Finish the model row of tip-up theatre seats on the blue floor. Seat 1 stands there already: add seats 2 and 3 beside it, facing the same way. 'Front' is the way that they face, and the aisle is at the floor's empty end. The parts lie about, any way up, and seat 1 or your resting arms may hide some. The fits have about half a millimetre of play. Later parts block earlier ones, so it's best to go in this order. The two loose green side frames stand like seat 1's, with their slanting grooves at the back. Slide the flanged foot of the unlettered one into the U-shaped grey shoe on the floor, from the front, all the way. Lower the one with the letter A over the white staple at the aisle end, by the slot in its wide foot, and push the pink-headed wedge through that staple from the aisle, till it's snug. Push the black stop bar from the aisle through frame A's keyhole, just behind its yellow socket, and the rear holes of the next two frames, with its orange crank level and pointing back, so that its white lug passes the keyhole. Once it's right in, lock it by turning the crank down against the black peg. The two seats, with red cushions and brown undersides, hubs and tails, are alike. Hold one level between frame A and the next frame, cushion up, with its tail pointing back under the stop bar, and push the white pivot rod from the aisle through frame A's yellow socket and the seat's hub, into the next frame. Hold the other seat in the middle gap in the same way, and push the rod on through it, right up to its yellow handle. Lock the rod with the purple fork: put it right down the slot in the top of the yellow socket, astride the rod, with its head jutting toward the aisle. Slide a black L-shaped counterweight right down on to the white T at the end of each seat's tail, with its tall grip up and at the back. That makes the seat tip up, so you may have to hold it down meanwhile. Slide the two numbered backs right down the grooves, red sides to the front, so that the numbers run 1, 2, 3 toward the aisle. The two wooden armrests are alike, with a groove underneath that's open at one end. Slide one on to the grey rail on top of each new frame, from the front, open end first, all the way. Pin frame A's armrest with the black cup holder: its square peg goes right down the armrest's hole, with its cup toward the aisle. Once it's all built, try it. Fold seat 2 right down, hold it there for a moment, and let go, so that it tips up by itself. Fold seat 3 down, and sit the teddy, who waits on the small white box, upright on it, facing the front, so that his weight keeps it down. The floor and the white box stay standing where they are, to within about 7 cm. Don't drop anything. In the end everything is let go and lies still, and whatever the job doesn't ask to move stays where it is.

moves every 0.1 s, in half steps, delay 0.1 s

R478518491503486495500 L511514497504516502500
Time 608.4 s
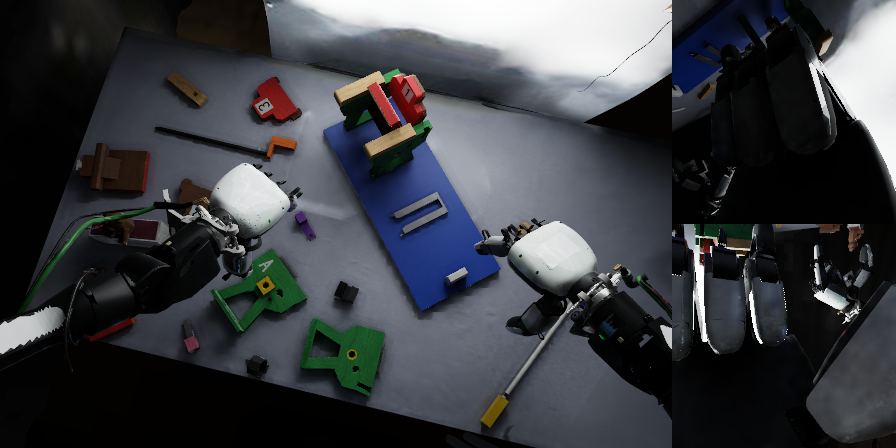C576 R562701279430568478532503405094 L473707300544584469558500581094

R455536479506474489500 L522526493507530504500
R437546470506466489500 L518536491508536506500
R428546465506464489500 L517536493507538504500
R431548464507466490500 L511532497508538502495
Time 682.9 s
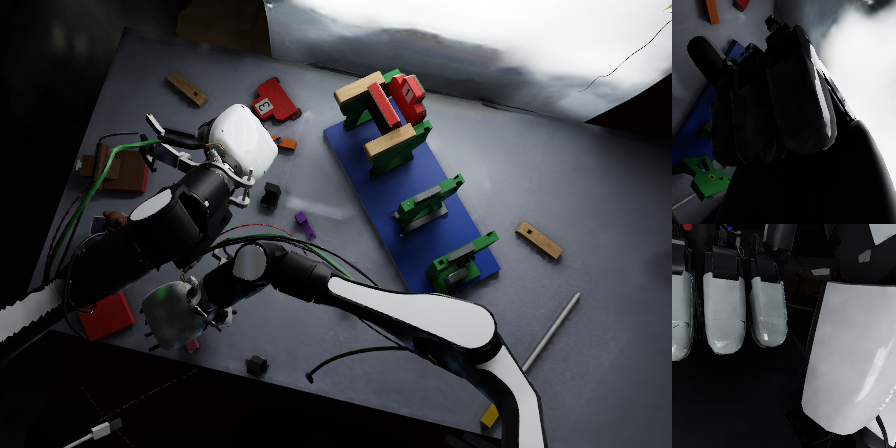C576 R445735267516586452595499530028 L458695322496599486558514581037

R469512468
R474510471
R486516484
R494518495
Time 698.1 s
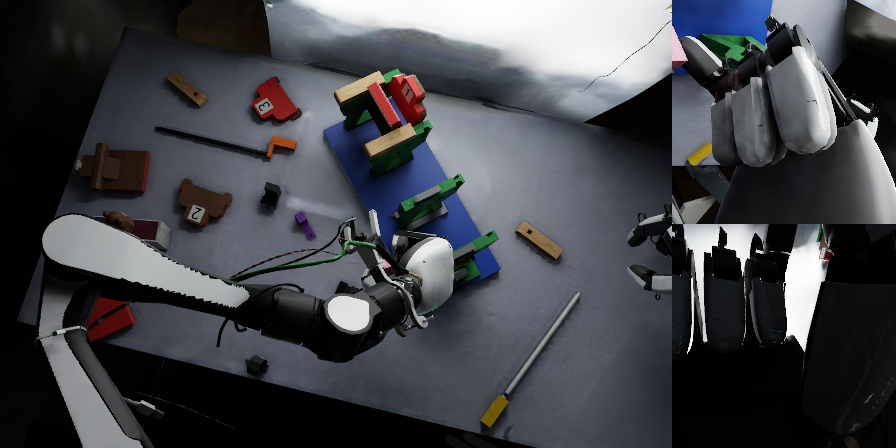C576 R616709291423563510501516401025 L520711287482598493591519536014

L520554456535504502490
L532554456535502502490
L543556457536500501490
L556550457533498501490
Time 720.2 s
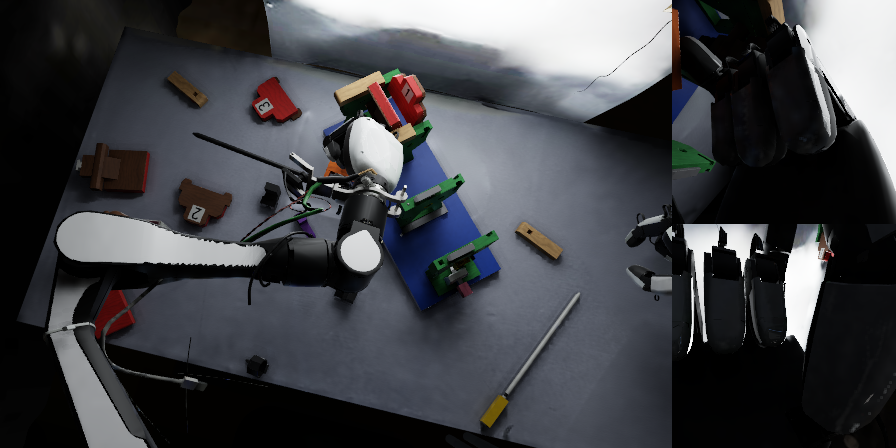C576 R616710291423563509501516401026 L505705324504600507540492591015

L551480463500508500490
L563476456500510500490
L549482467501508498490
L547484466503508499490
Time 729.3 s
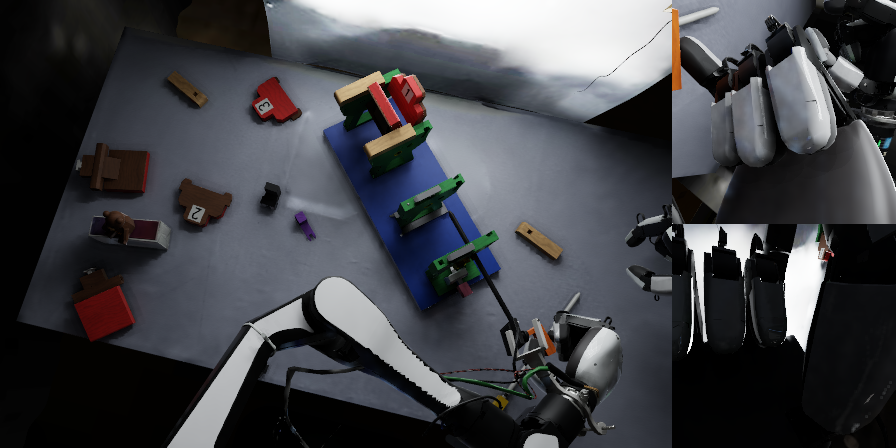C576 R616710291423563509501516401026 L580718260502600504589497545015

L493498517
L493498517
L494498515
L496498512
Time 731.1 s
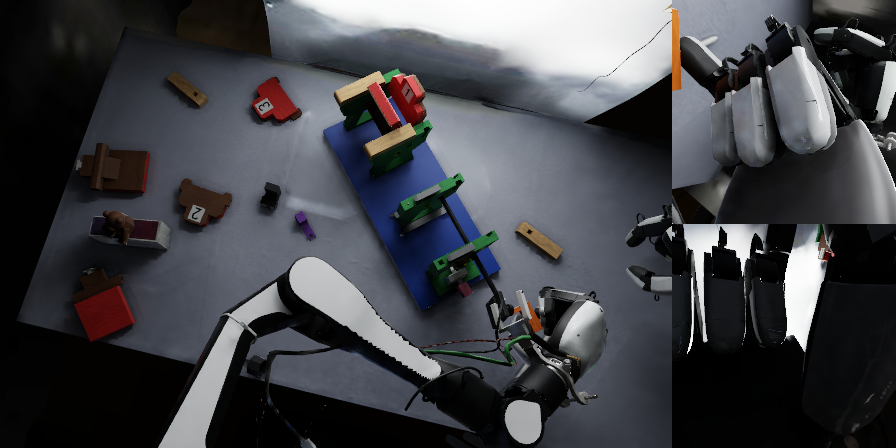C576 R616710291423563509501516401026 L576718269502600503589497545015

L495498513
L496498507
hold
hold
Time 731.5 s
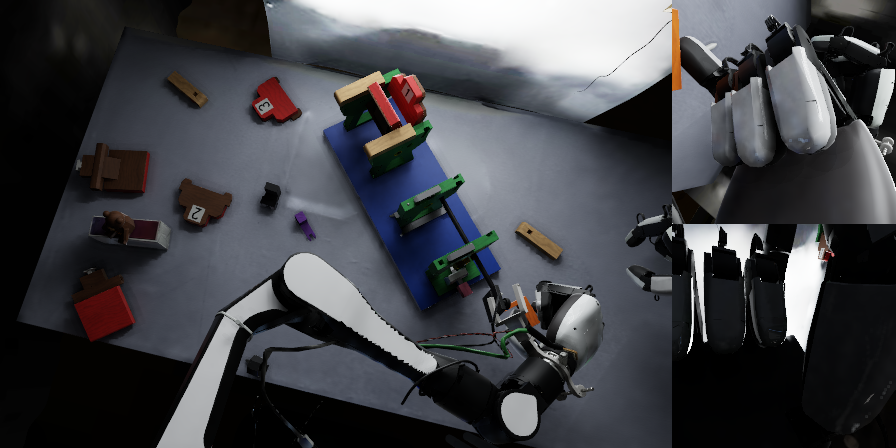C576 R616710291423563509501516401026 L575718271502600503589497545015

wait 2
L493498519
L482498538
L485498533
L484498535
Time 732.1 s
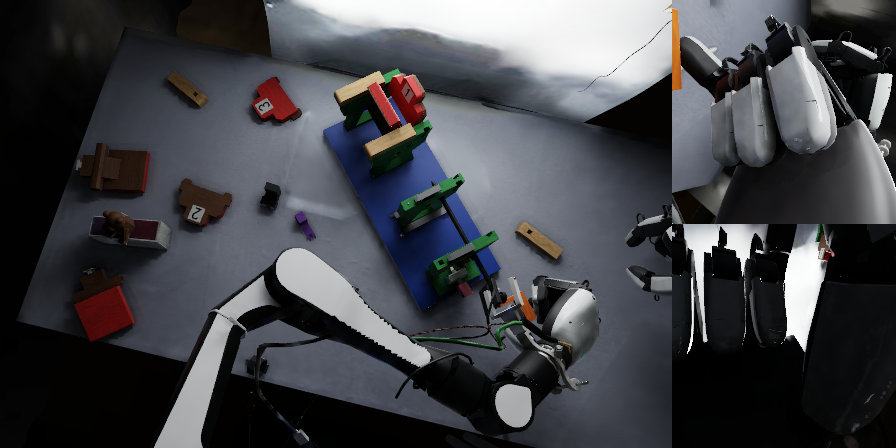C576 R616710291423563509501516401026 L573718274502600503589497545015

L486500531
L485500528
L489500521
L492498516
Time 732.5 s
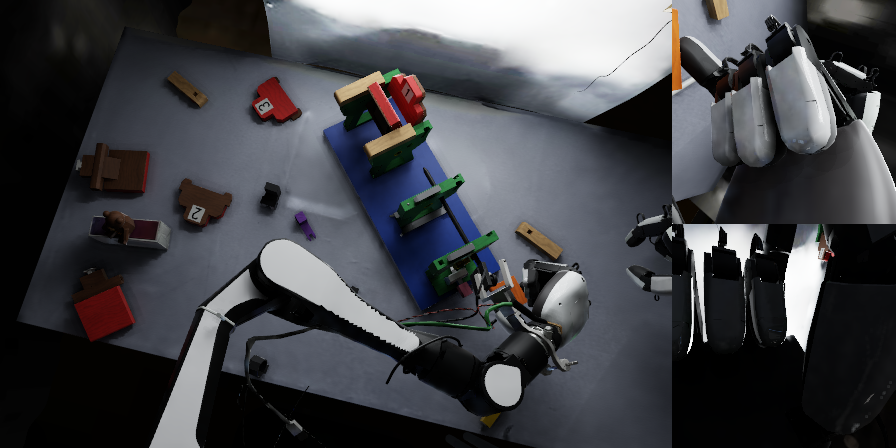C576 R616710291423563509501516401026 L571718279502600503589497545015

L493498514
L493500514
L493500517
L493500519
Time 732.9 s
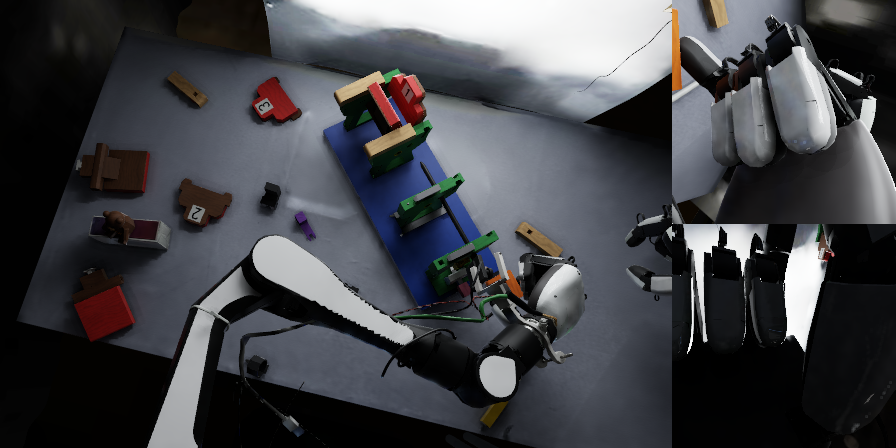C576 R616710291423563509501516401026 L570718281502600503589497545015

L493498519
L494498512
L497498505
hold
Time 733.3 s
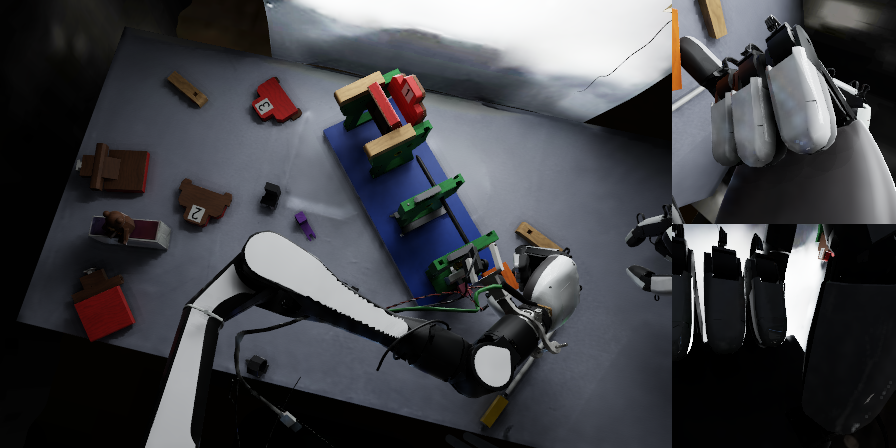C576 R616710291423563509501516401026 L568717284502600503589497545015

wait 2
L496500507
L493500514
L490500520
L490500524
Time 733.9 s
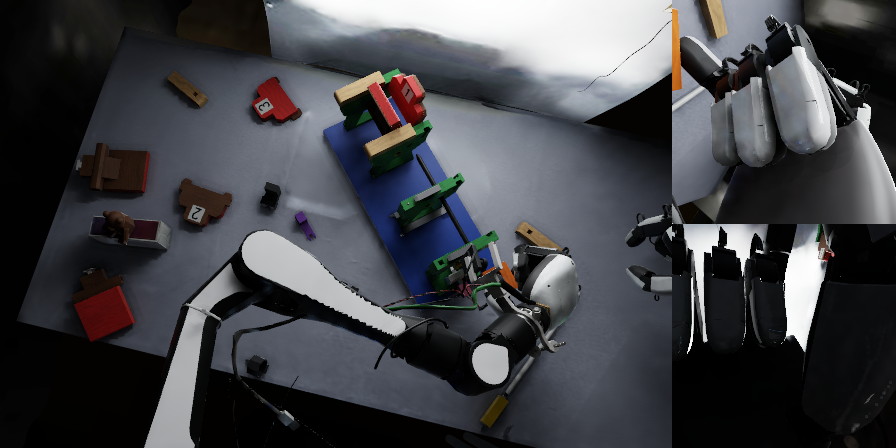C576 R616710291423563509501516401027 L568718284502600503590497544014

L489498526
L490498524
L493500514
L493500514
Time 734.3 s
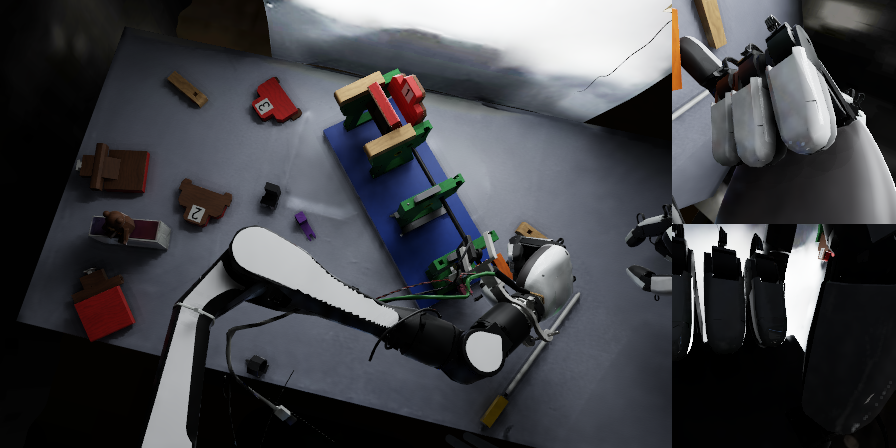C576 R616710291423563509501516401027 L566718288502600503590497544014

L493500517
L494500515
L493498514
L493498514
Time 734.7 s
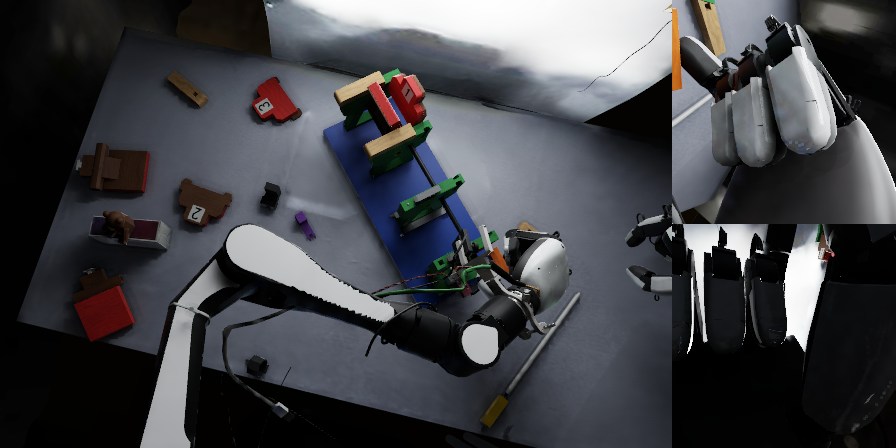C576 R616710291423563509501516401027 L565718290502600503589497545014

L493500514
L497500510
L498500504
L498500504
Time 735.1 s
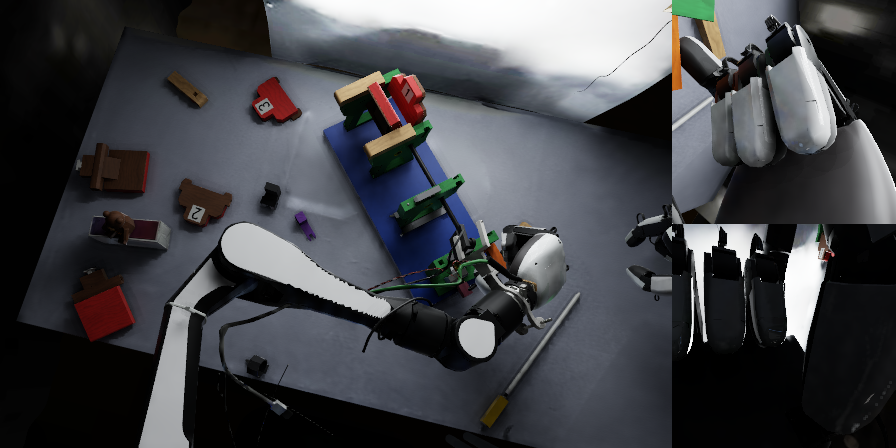C576 R616710291423563509501516401027 L565718292502600503590497544014

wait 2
L501504503494500511490
L501508503489500521490
L501508503486498527490
L501510503486498527490
L500510504486498527490
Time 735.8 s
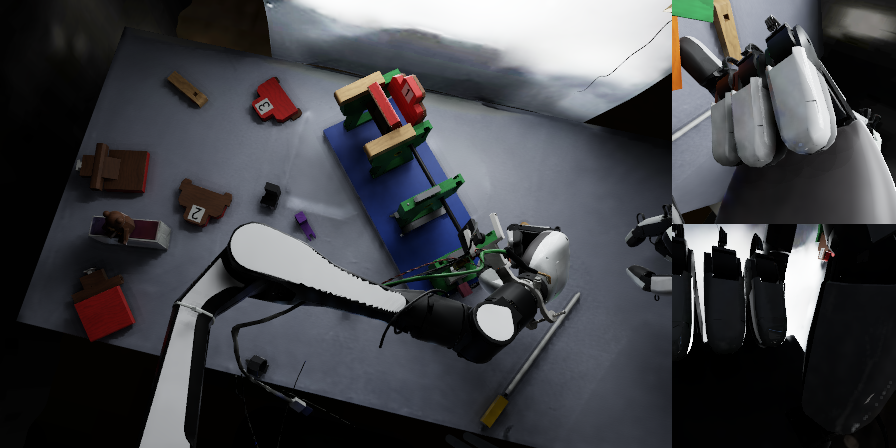C576 R616710291423563509501516401027 L565719292487599496589513543014

L498510504488498528490
L498512504488496528490
L498512504487496529490
L496512503485496528490
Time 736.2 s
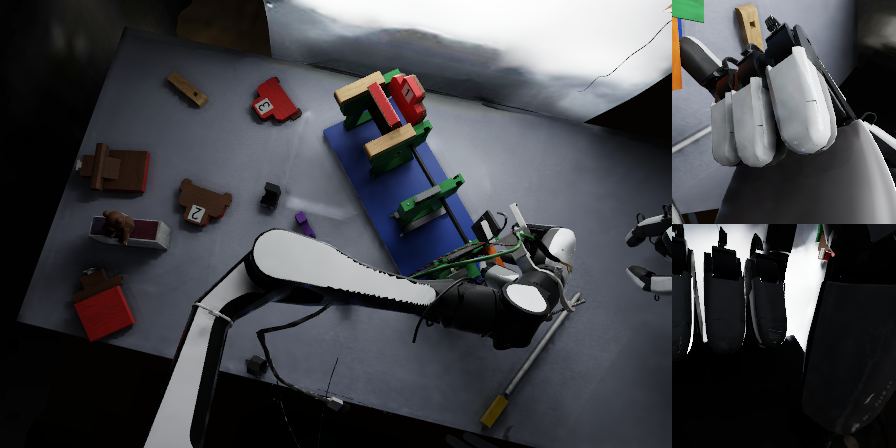C576 R616710291423563509501516401027 L564720292468594487585534540014

L496512503486496527490
L495512502488496528490
L493512501487496529490
L491514500487496529490
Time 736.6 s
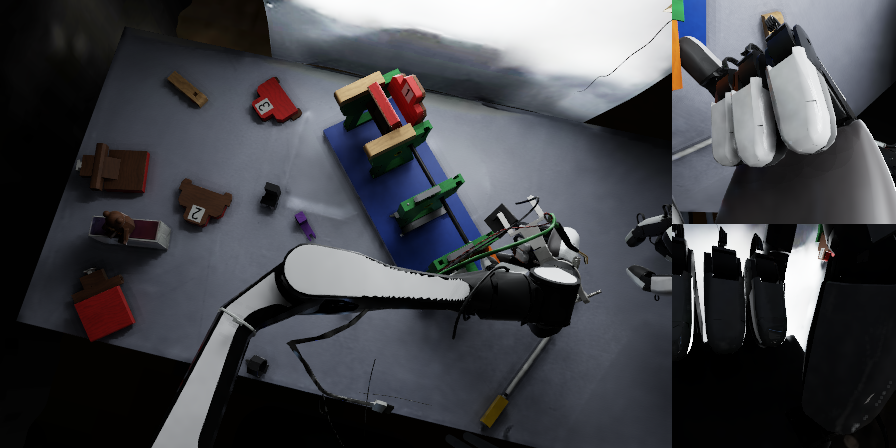C576 R616710291423563509501516401027 L564722291451585479577553536014

L491514500487496529490
L494510499491496518521
L494508499496494507521
L495506502499496502516
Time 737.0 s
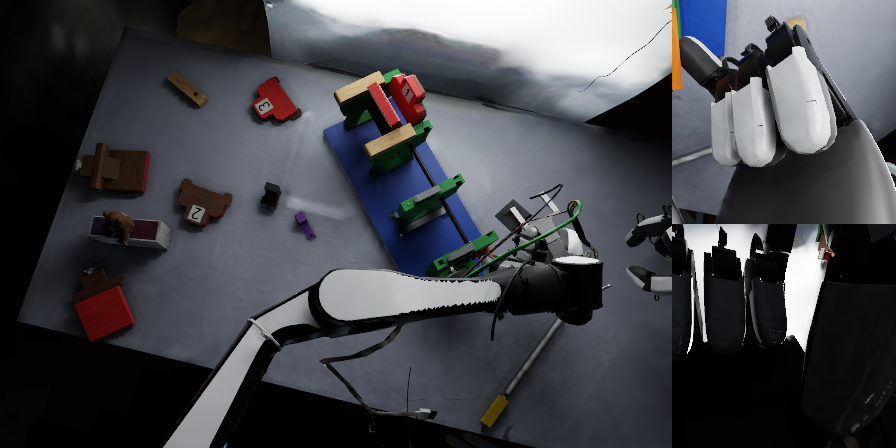C576 R616710291423563509501516401027 L563723291439575473568566532018

L496506498499498502510
L498506495499500502507
L497506496499500502506
L497506496499500502505
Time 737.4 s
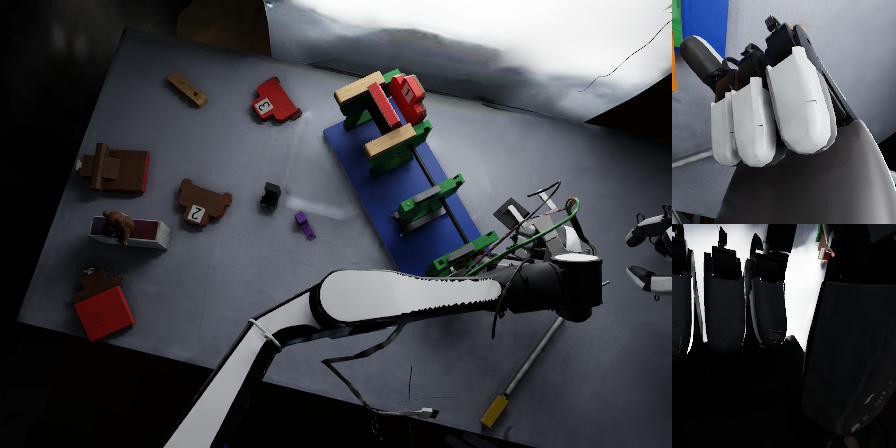C576 R616710291423563509501516401027 L563723292439575473567567533025

L499502497500500500505
L499500497500500500505
hold
hold
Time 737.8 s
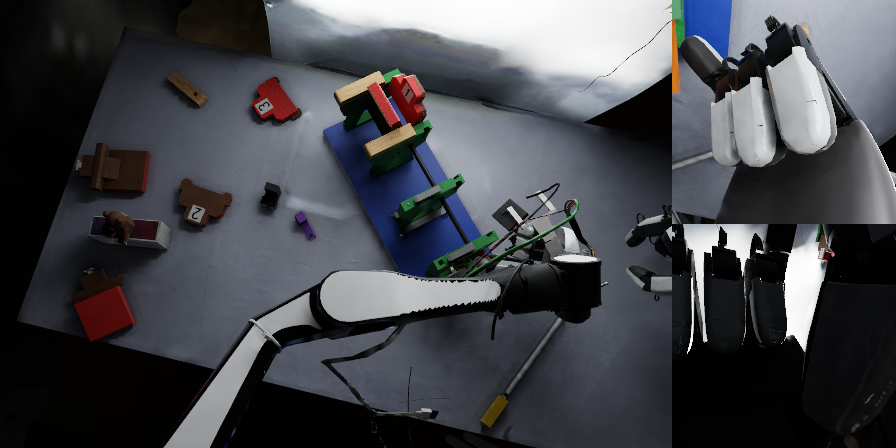C576 R616710291423563509501516401027 L562724292439574473567567533026

hold
L514482498
L529464497
L530444507500500496505
L527430516500500491505
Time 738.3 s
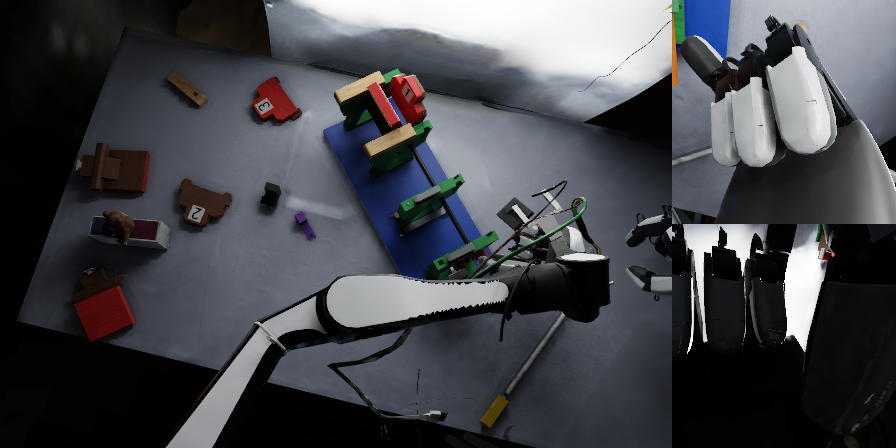C576 R616710291423563509501516401027 L564720291438574472566568533026

L508430533500500487510
L487436547499500484510
L476444551498500486508
R474508489498490499508 L470450550497500485514
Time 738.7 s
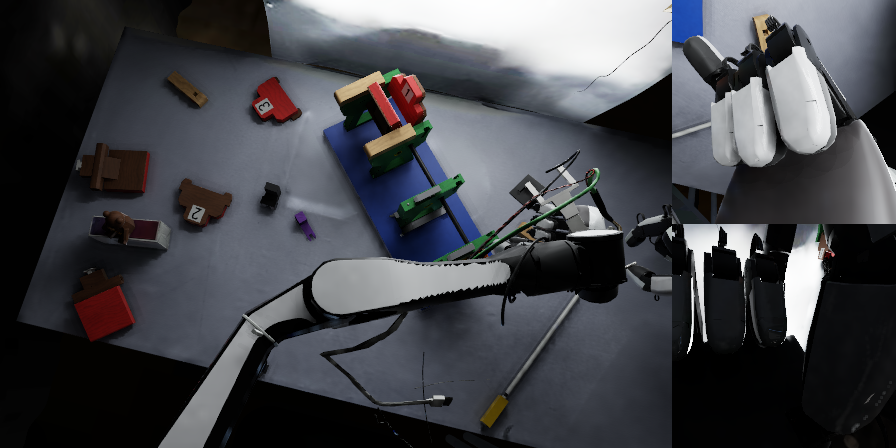C576 R616710291423563509501516401027 L566708297445579472572562532031

R448516480499480497508 L465454545496500482513
R429518472498474499507 L464454544497500480510
R451510481499484502505 L474470534499500488508
R453510482499484502510 L466478532497500487517
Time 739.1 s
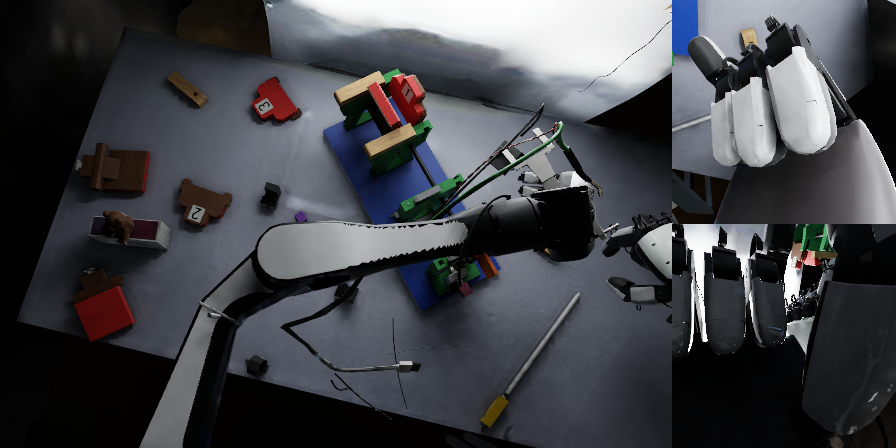C576 R607714287423564498514515402030 L560699305453583470578555531038

R448512478499480497509 L456480529495500484516
R434518470498476499508 L444478534494498481513
R452512480499484502506 L457480534497498487509
R455512479497486501510 L456486529497498487518
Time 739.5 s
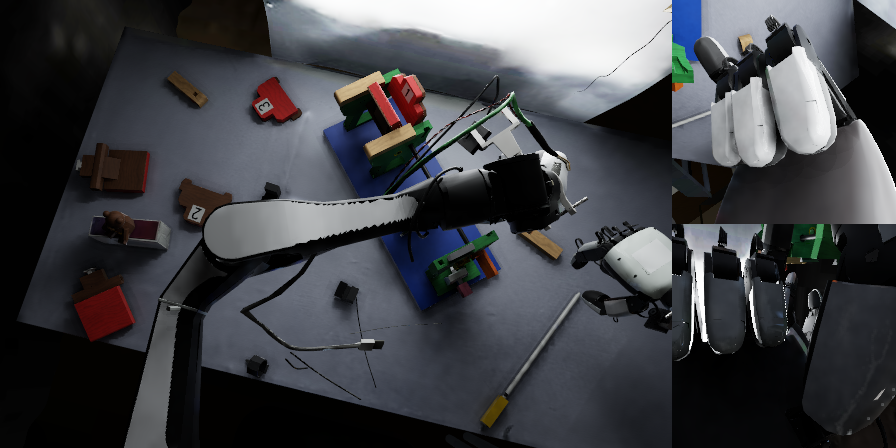C576 R597716282425565487528514405035 L552696310462586467583548529048

R447518472498482499509 L450492519495498484517
R434522466498476499508 L439492522494498481513
R452514475497484501506 L449492525497496487509
R451514477497486501509 L447494524498494486519
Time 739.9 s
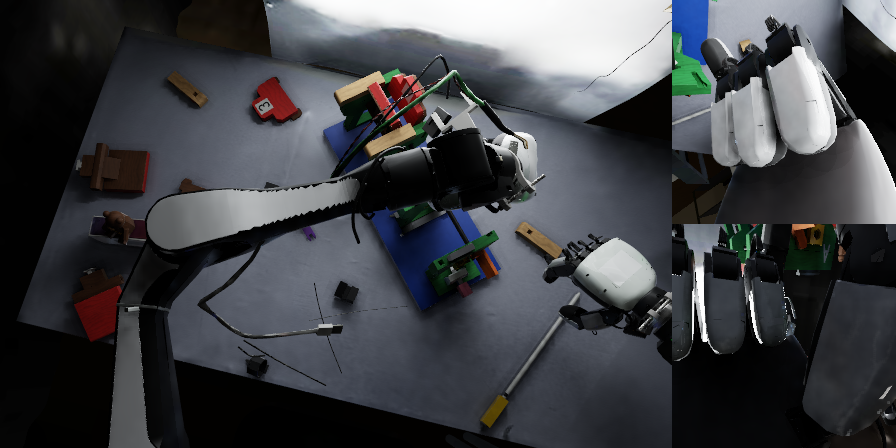C576 R588719277429566477541512410040 L543695314470588463587541528060

R446520470498480499509 L443494518498498483517
R436524462497476501508 L433494517494498481513
R450518474497486501506 L448496518497494487509
R451518477497488501509 L449496516497492487517
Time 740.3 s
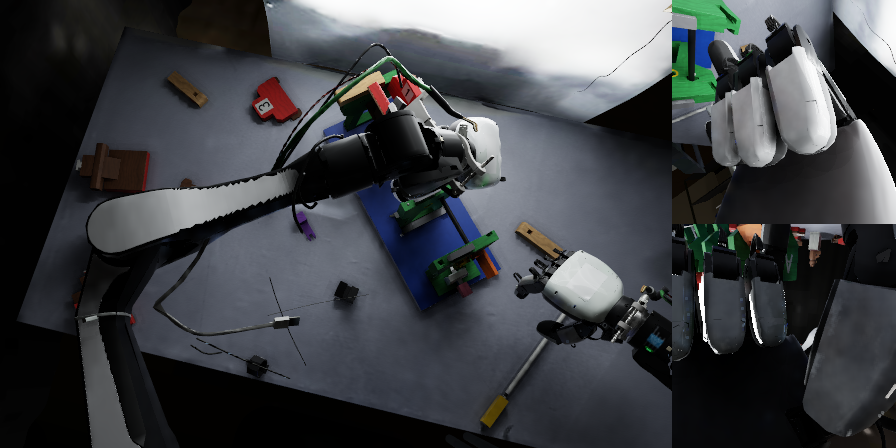C576 R579723272434567467553511416044 L532694317480590461590533529072

R443522471498482499508 L445496510498496483516
R435526464498478499507 L432500510496494482513
R448518473497486501506 L445500514499494488508
R448518478497488501509 L443500511499492488508
